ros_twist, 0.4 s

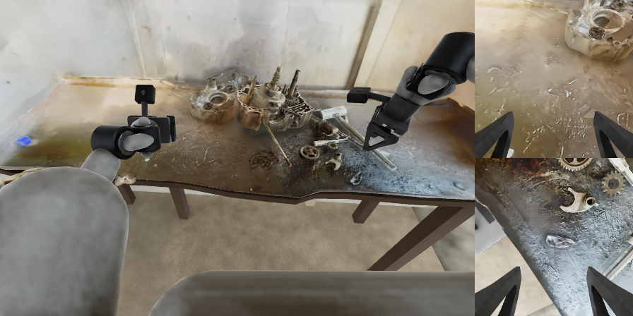R 509 -277 159, 10 16 -98, 83 -56 0, 58. L 599 282 133, 87 0 -50, 0 -100 0, 70. Base. Camera 62 58 550, 70 0 -72, 1 -100 0

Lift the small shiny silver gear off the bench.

right_twist: {linear: {x: 0.000, y: 0.000, z: 0.000}, angular: {x: 0.00, y: 0.00, z: 0.00}}
right_gripper: {position: 0.059}
left_twist: {linear: {x: 0.000, y: 0.000, z: 0.000}, angular: {x: 0.00, y: 0.00, z: 0.00}}
left_gripper: {position: 0.071}
cmd_vel: {linear: {x: 0.050, y: -0.007}, angular: {z: 0.005}}
